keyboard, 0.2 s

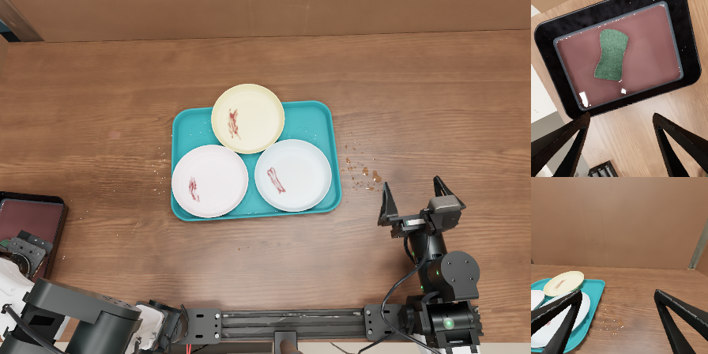R 258 696 224, -12 2 99, 99 0 12, 94. L -505 797 90, -28 95 16, 42 -3 91, 81. Camera 898, -2 94 33, 100 2 0

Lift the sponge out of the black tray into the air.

L> a3 f2 s1 l1 x1
